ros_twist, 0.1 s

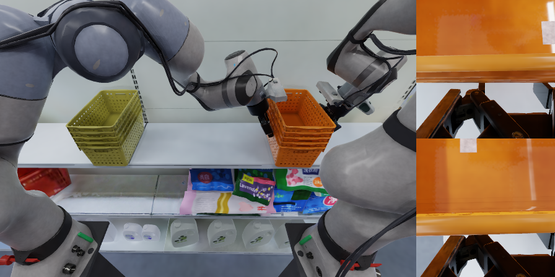R 416 -452 99, 0 44 -90, 100 -3 -1, 62. L 420 -282 103, -1 -48 -88, -100 1 1, 62. Camera -205 -51 628, 74 2 -67, 2 -100 -2

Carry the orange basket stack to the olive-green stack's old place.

right_twist: {linear: {x: 0.020, y: -0.068, z: 0.027}, angular: {x: 0.19, y: -0.03, z: 0.08}}
right_gripper: {position: 0.061}
left_twist: {linear: {x: 0.023, y: 0.143, z: -0.015}, angular: {x: 0.00, y: 0.00, z: 0.00}}
left_gripper: {position: 0.061}
